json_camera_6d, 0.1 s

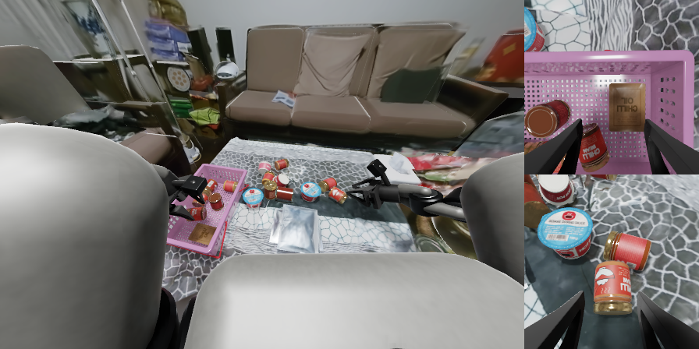R 335 58 543, -54 0 84, 74 -49 47, 45. L -195 103 433, 42 72 55, -25 68 -69, 55. Base. Camera 516, -2 -71 -70
{"right": {"position": [0.335, 0.058, 0.543], "rotation": [-0.413, -0.873, -0.258, 0.735, -0.487, 0.471], "gripper": 0.045}, "left": {"position": [-0.195, 0.103, 0.433], "rotation": [0.871, -0.155, -0.466, -0.248, 0.680, -0.690], "gripper": 0.055}, "base": [0.000, 0.000, 0.000]}

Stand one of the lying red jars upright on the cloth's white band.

{"right": {"position": [0.335, 0.058, 0.543], "rotation": [-0.414, -0.872, -0.260, 0.736, -0.489, 0.469], "gripper": 0.049}, "left": {"position": [-0.195, 0.103, 0.433], "rotation": [0.872, -0.155, -0.464, -0.246, 0.680, -0.690], "gripper": 0.056}, "base": [0.000, 0.000, 0.000]}
